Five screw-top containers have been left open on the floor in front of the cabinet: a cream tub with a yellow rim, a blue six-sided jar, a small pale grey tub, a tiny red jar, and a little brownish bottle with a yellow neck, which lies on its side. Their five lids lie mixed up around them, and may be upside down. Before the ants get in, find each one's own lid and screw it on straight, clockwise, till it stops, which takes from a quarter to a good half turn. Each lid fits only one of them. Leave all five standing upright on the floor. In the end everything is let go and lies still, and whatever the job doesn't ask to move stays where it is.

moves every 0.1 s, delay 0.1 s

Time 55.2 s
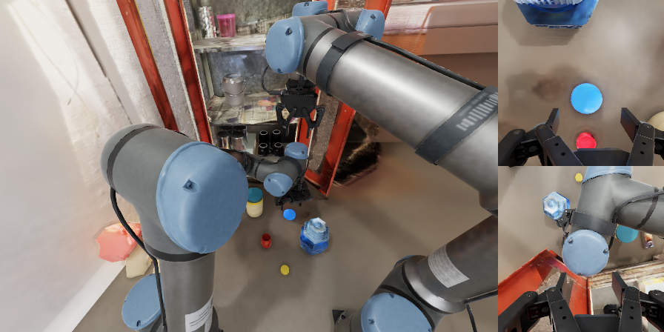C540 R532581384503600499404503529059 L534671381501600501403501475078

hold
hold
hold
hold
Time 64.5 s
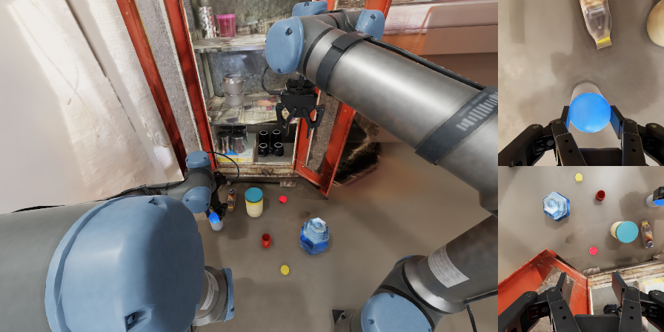C540 R532581384503600499404503529059 L452668368500600501595500469053

hold
L500499499
L500498500
L500497500
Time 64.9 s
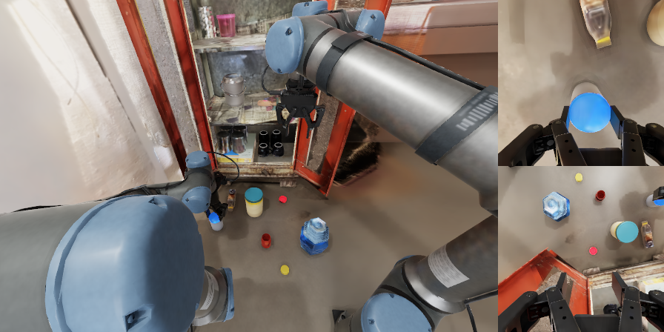C540 R532581384503600499404503529059 L452668368500600500595500469053

L500497501
L500498501
L500499501501503500490
L500500501501506500490
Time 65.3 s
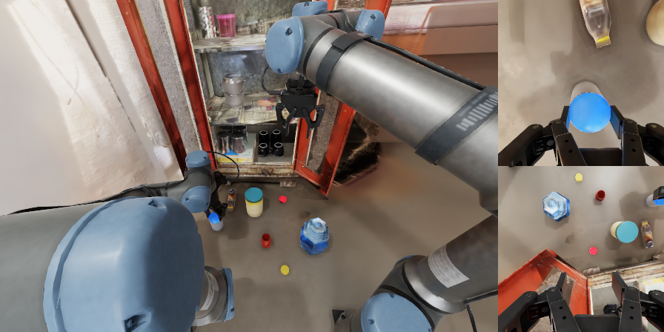C540 R532581384503600499404503529059 L452667368500600500595500468053

L500501500500517500490
L500501500500525500490
L500501499500543500490
L500501500500554500490
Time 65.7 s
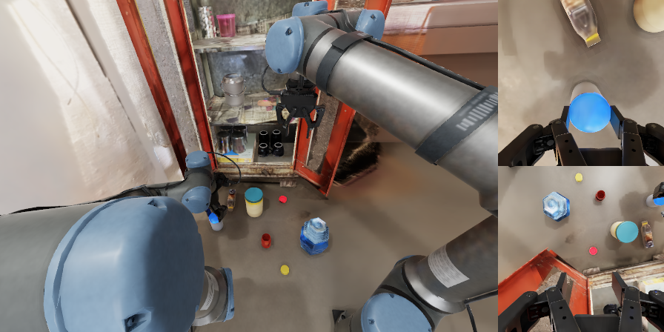C540 R532581384503600499404503529059 L452667368500600501582500442053

L500501500500564501490
L500501500500564501490
L500501500500564501490
L499501500500563500490
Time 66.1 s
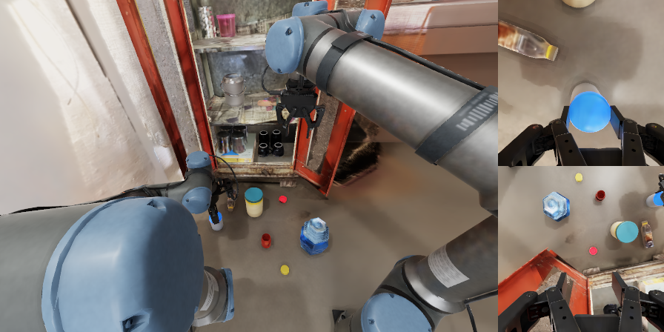C540 R532581384503600499404503529059 L452668368500600501515501401053

L500501499500563500490
L500502499500563500490
L500502499500563501490
L500502499499564501490
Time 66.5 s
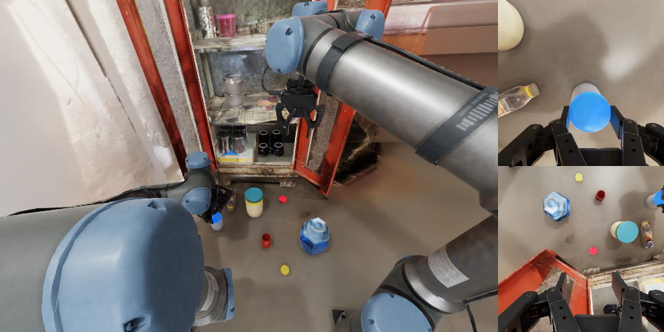C540 R532581384503600499404503529059 L452668368500600502440501420053

L500501498499555501490
L500503500500582501490
L500502499500563501490
L500503499499543500490
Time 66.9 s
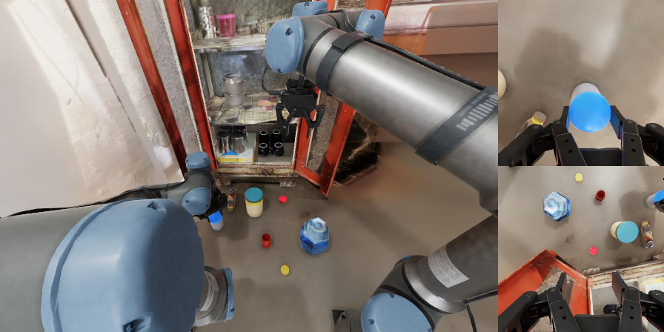C540 R532581384503600499404503529059 L452668368500600502406501466053

L500503497499527500490
L500502497499522500490
L499502496499523500490
L499502497498522501490
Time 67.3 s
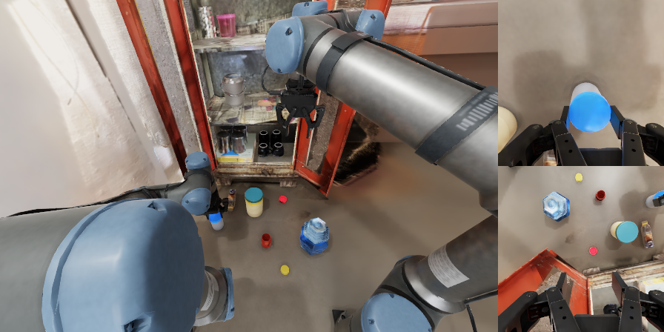C540 R532581384503600499404503529059 L453668368501600502400501498053

L499501497499522501490
L499501498499522501490
L499501498499514500490
L499501499499506500490
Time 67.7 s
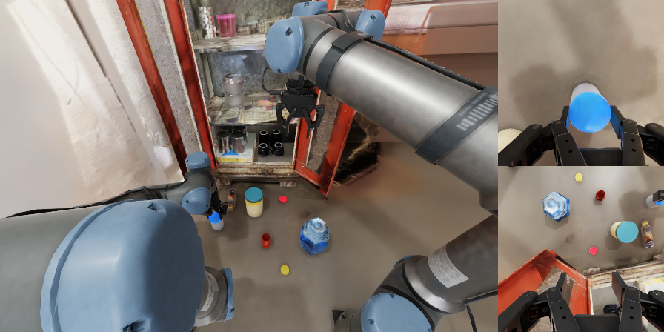C540 R532581384503600499404503529059 L452668368500600501403500524053

L499501498
L499501499
L500500500
hold
L500499500
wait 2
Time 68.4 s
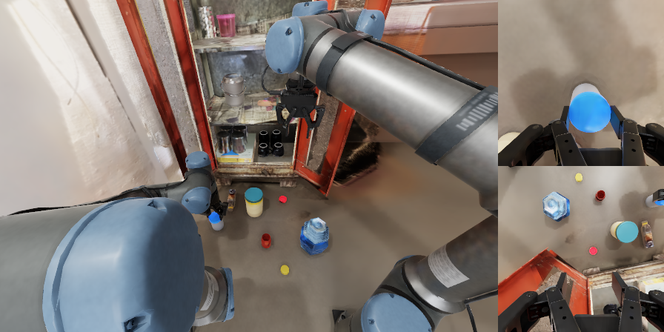C540 R532581384503600499404503529059 L453668368500600500403500524053

hold
hold
hold
R500509502 L500499500501500500523
R500518504 L500499500501500500523
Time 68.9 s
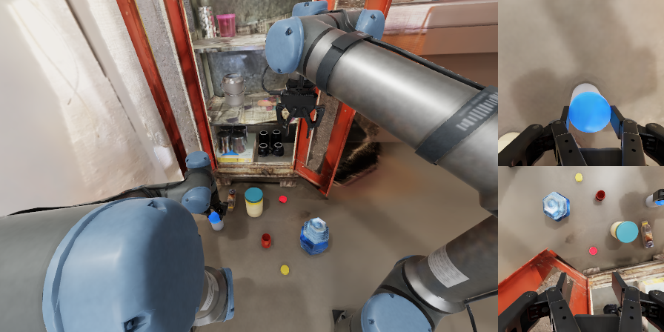C540 R532582384503600499404503529059 L452667368500600501403500524053

R500542509 L500499500500500500523
R499558512500499501500 L500500500500500500518
R499573515 L500493500500499500505
R498575516 L500485500
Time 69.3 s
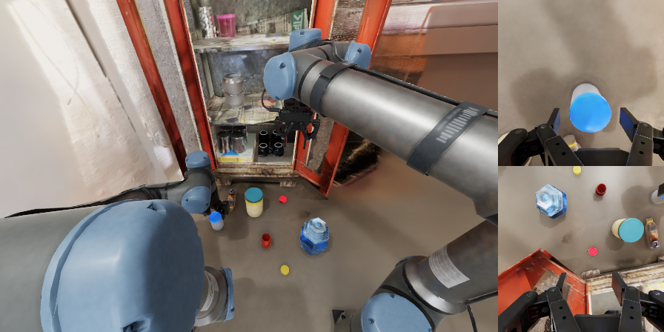C540 R531600388502600500404502529059 L452667368500600501403500524076

R498577517 L501483500500480500484
R498577517500499501500 L501487501500461499484
R499577516 L502493501500444499484
R499576516 L502495502500441499500
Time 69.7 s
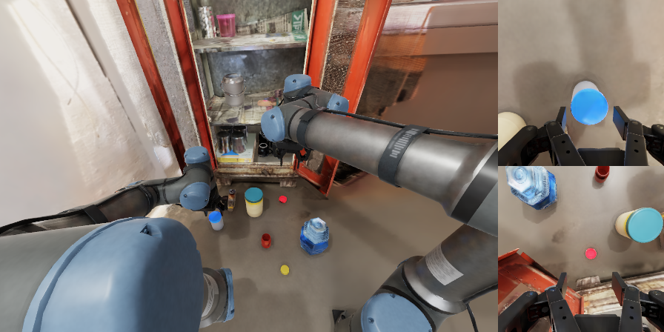C540 R530624393501600500404501528059 L453662368500600501400500494061

R499576516 L502496502500440500500
R498577516500499500500 L502497502499440500500
R499575516 L502497501500440499500
R499573515 L502497502500440499500
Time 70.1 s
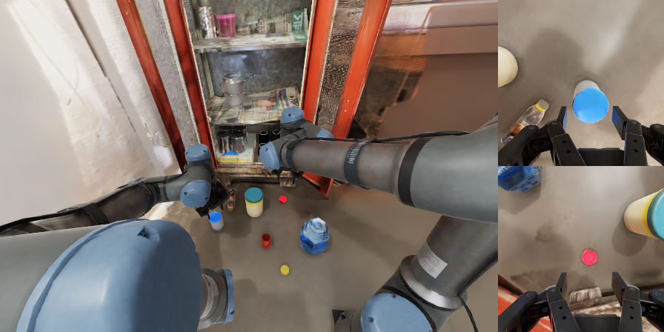C540 R529655400501600500404501527059 L453661369500600500439500421060

R500555512 L502496502500442499500
R500539507500500501500 L502497502499444500500
R500517504 L502498501500458500500
R500508501 L501499500500471500500
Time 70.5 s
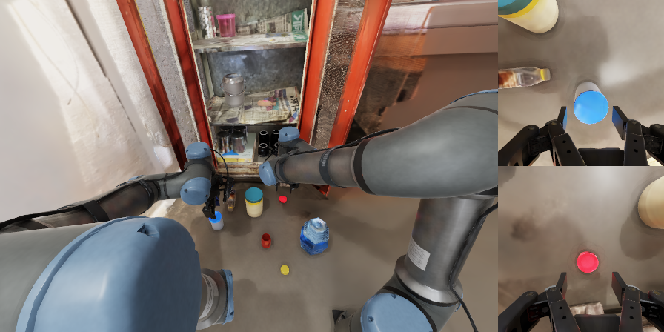C540 R529671403500600500404500527059 L454660370500600500503500400060

L500499500500488500500
L500499500500495500500
hold
hold
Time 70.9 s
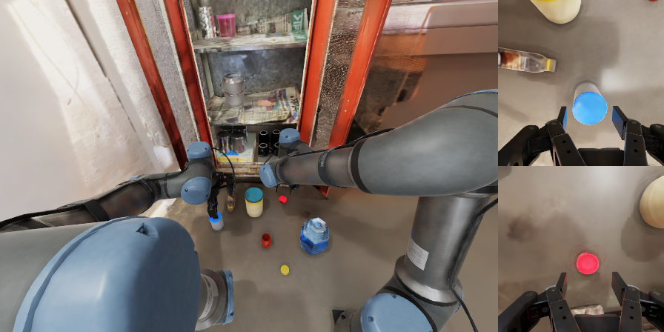C540 R529671403500600500404500527059 L454660370500600501514501401060

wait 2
R500507500500499500500
R500513499500498500500
R500524499500497500500 L505495496500501495500
R500528499500497499500 L509490492499501491500
R499526499 L521477481499503480500
R499519499 L529468473499504473500
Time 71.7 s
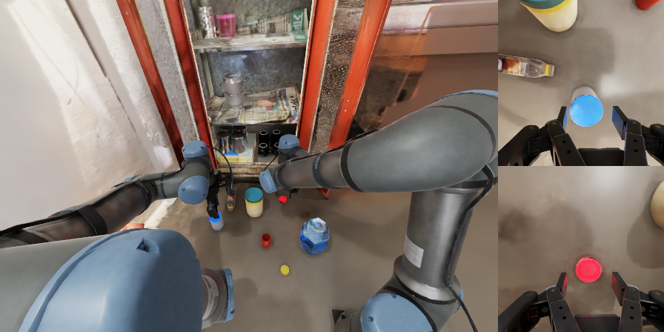C540 R529680403500600500403500524059 L457657367510600499512498401060

R500512499 L537459468500505465500
R500508500 L538459467499504463500
R500504500500501500460 L537461469498502462500
R500502500500501500460 L535462472497501462500
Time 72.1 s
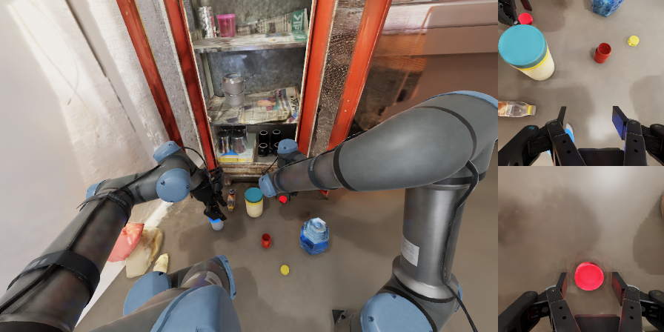C540 R529683403500600500403500523058 L471642355553585497505494400060

R500501500500502500460 L534467474495500462500
R500500499500501500460 L532470476493500462500
R500500499500502500464 L531473478491500463500
R500500499500502500464 L530474478490500463500
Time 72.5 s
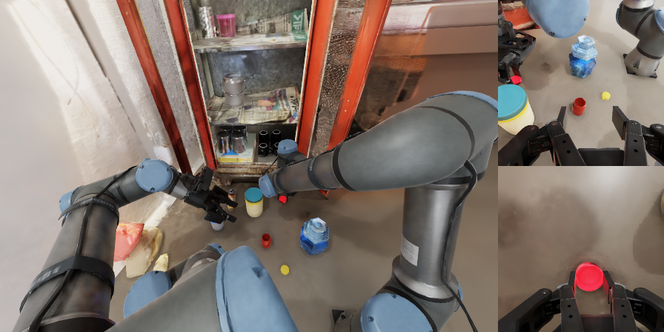C540 R529683403500600500403500525036 L483631346586551491499485401060

R500492500500502500464 L531473479493501463500
R500484500 L531472479496501462500
R497466488501487503490 L531470480501502462500
R495454476502473507490 L531468480504501461500
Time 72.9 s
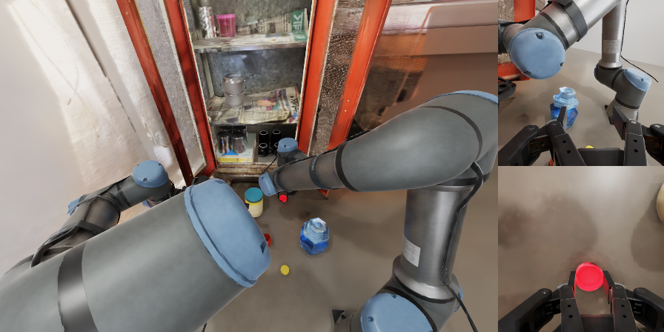C540 R529678403500600500403500524036 L494620338599506488489482402060

R491445460504456510490 L530468481507500463500
R490445454505450511490 L529469482508498464500
R489447450508446512490 L522478487507497474500
R490449451510446513490 L515485492504497482500
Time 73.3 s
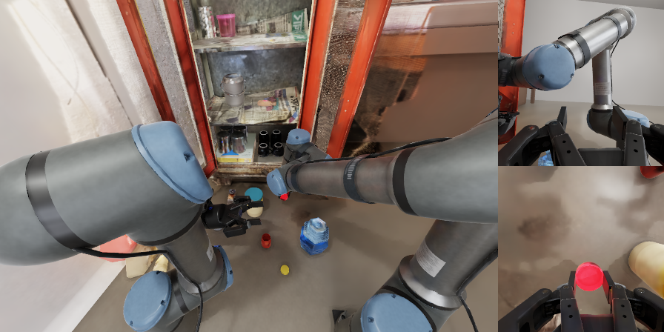C540 R526659387486599501407487466036 L505609332593464487485498401060

R490454454514447513490 L506494497502499493500
R490457456516448514490 L503497499500500497500
R489462460519449514490
R489465461521450515490
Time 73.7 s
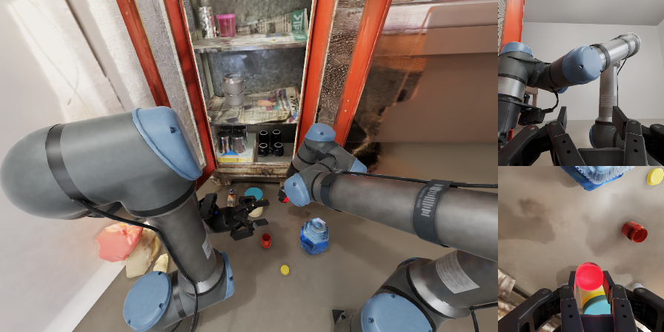C540 R522643371467594504451486414036 L507608331590459487486500401060

R491469464525452515490
R491471464527454516490
R492470466531456516490
R492469465532458516490
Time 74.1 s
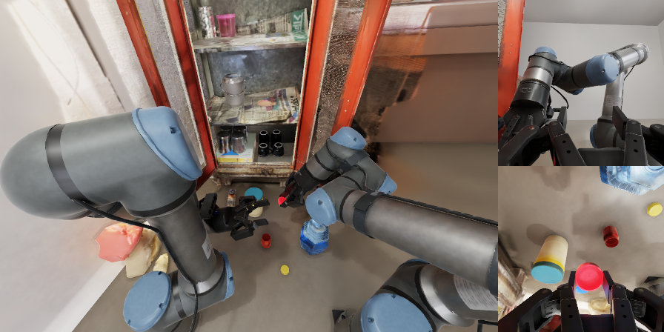C540 R519633358446584507508514401036 L507608331590459487486500401060

R493465464535460516490
R494464463537462516490
R495461462540465516490
R496460461542468516490
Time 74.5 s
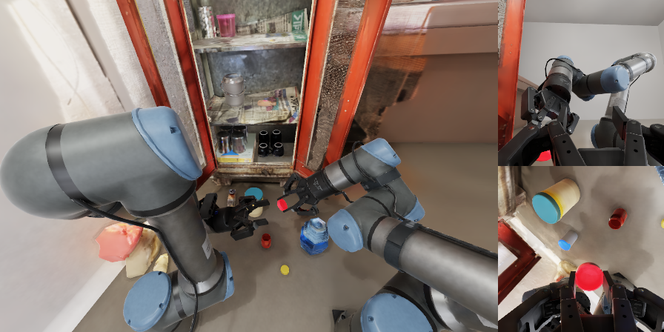C540 R517620345426566510543559432036 L507608331590459488486500401060

R496460462542472515490
R496462464542475515490
R497471473532483511490
R498480481522489508490
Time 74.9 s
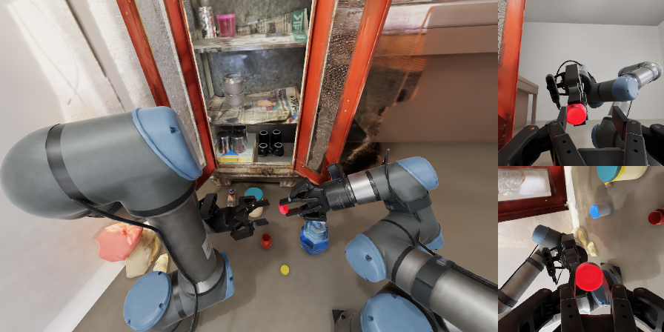C540 R515607332411545512543589486036 L507608331590459488486500401060

R499491492509496503490
R500496496504498501490
hold
hold
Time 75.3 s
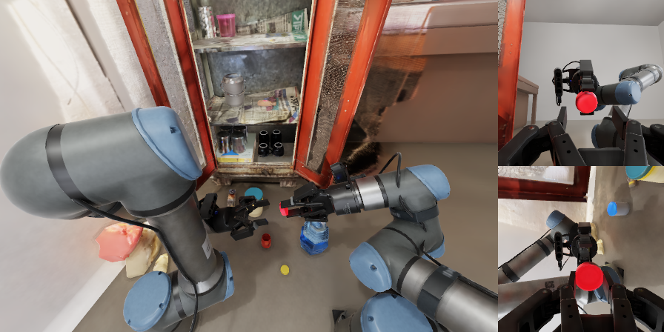C540 R515605330410542512541591495036 L507608331590459488486500401060

hold
hold
L504499499
L509497499499500500500
L519494498498501500500
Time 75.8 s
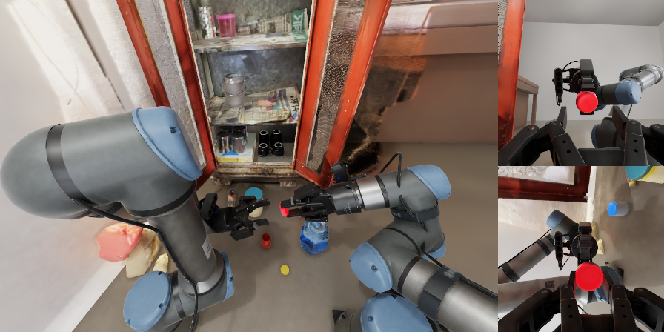C540 R515604330410541512541591495036 L507608331590459488486500401060

L525491498497501500500
L522492497
L515494498
L508496499
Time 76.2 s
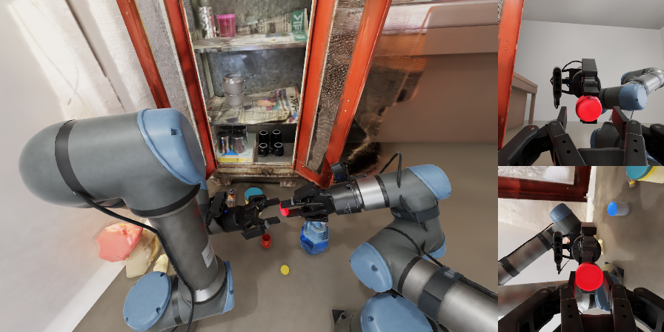C540 R515604330410541512541591495036 L515605330590458488486496401060

L506497500
L503499500501500500460
L501500500502499500460
L500500500502499500460
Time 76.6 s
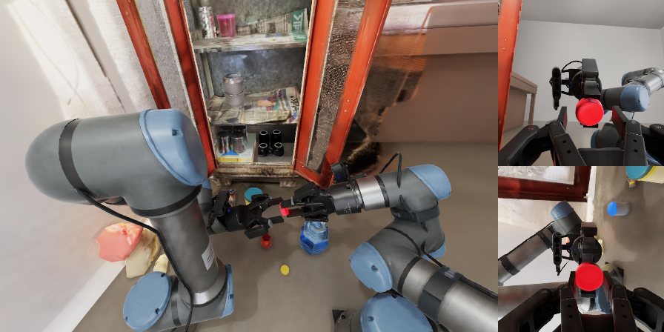C540 R515604330410541512541591495036 L517604330590458488486497401044

L500500500502499500460
L500500500502499499464
L500500500503499499464
R500500500500500500523 L499500500502500500464
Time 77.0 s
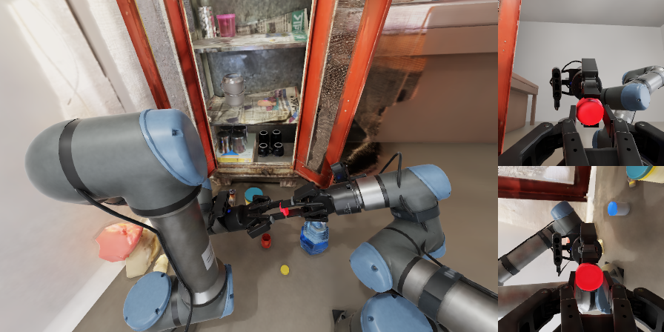C540 R515604330410541512541591495036 L517604330590458488487499401036

R500500500500500500523
R500500500500500500523 L493503501
R501500500500500500516 L487506502
R507497499 L482517504499500511490
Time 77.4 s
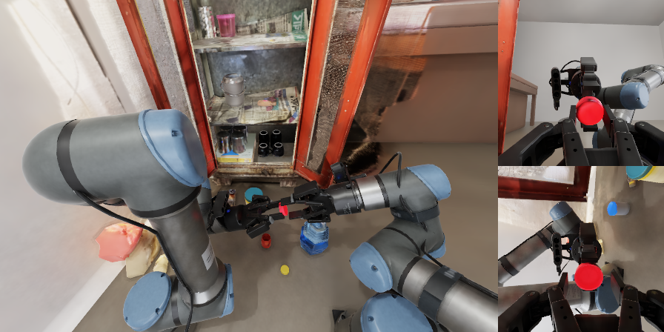C540 R515604330410542512541591495059 L515605330590459488486500401036

R514494498 L483526505497501522490
R515499517497502490500 L486536508496501534490
R511508536494504479500 L488539508495501538490
R505517556492507467500 L489540508495500540490
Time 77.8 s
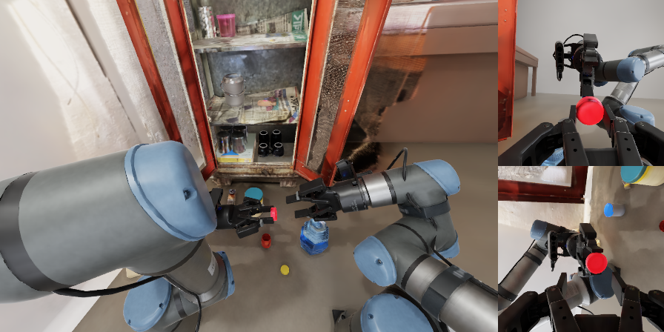C540 R520604335415551512551586491059 L509616332599491487486491401036

R502522561491508463500 L489540507494499541490
R500523566492509461500 L488540508494497541490
R501523566492509461500 L488539506495497541490
R501522563493510462500 L488539506496495540490
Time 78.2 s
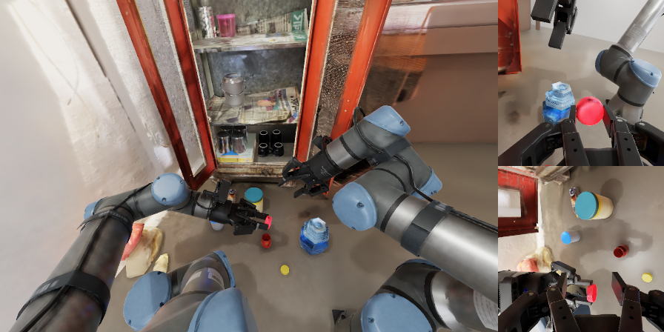C540 R520612358450585513582552476059 L505631335591541489497479402036

R501521561493510463500 L488539506496494540490
R500517546495508473500 L488539507497492540490
R500512532497505481500 L487539507498492540490
R500506513499502492500 L487540506499491540490
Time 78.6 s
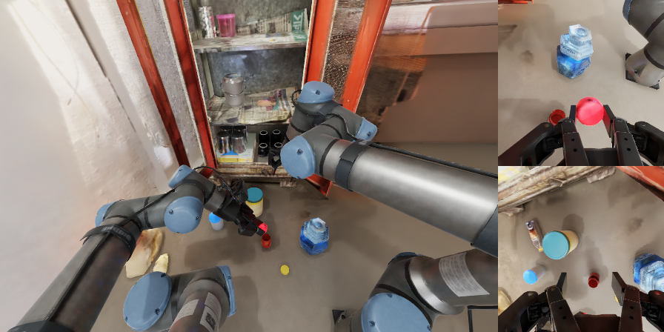C540 R521618376485598511592518465059 L500645338560579493517478404036

R500502506500501496500 L487540506500491540490
L487537507501490538490
L487535507502490537490
L490526505502492527490
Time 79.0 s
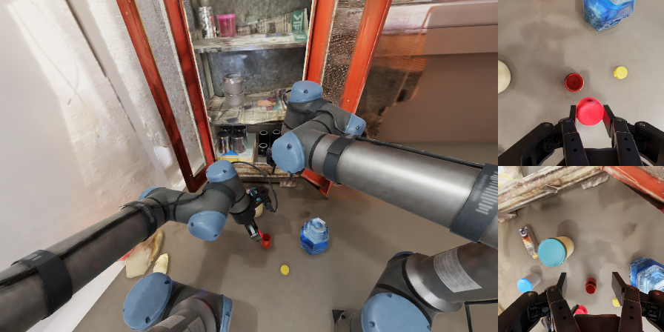C540 R520618377488599511592515464059 L495658340517599498537492408036

L494518504502496519490
L497508502501499508490
L499504501500500504490
hold
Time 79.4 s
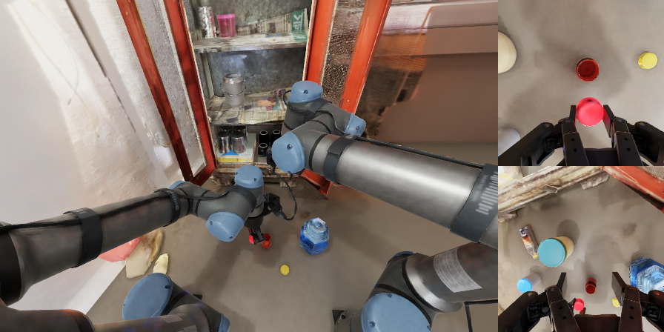C540 R521618377488599511592515464059 L494663341500600500542500409036

hold
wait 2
L505501502
L510503504
L523507510
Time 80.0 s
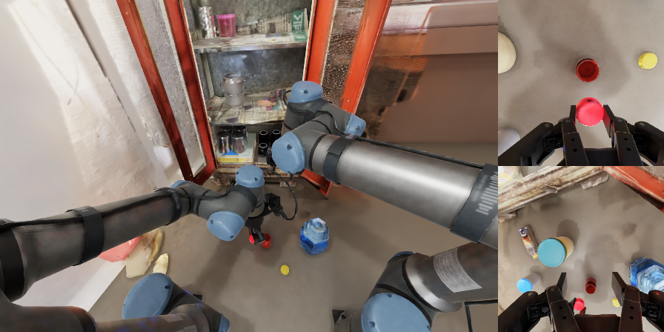C540 R520618377488599511592515464059 L495663341500600500541500409036

L531510513
L529513512
L519514508
L508511504
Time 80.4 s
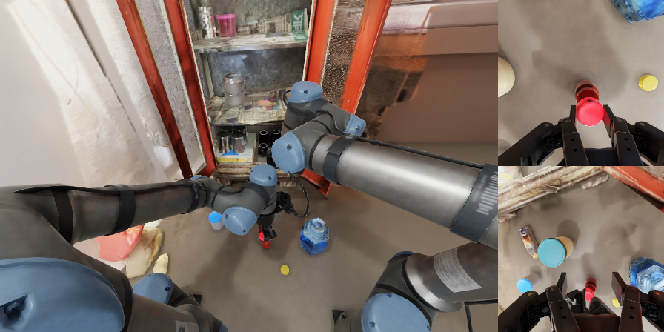C540 R520618377488599511592515464059 L504667345500600500541500409036

L504507502
L500503500
L500502500
hold
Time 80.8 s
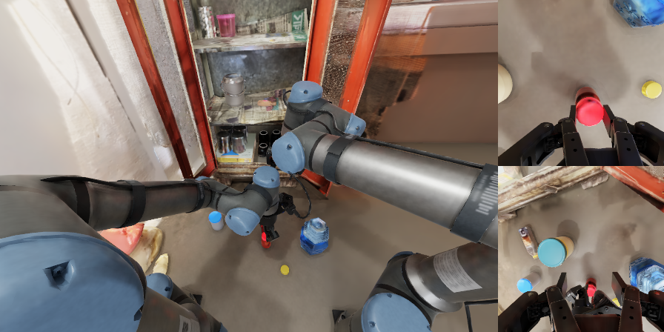C540 R520618377488599511592515464059 L505669346500600500541500409036

hold
L500501500
L499502500
L499502500
L499503499
L500503500
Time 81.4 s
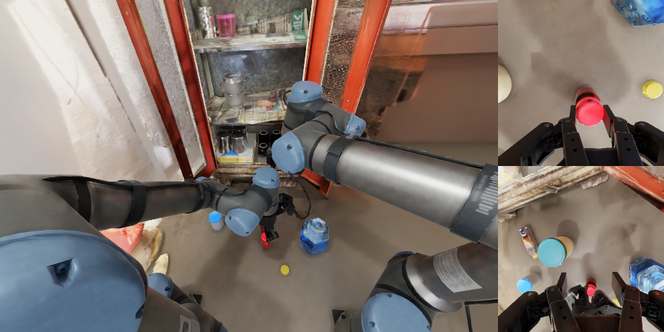C540 R520618377488599511592515464059 L505669346500600500541500409036

L500503500
L500503500
L499502499
L499503499
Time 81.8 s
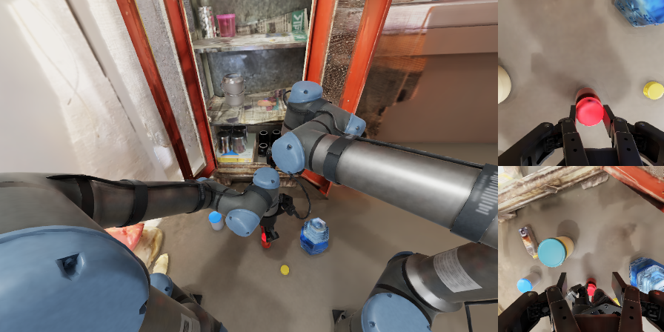C540 R520618377488599511592515464059 L505670346500600500541500409036

L499502499
L500502500
L500502500
L500503500
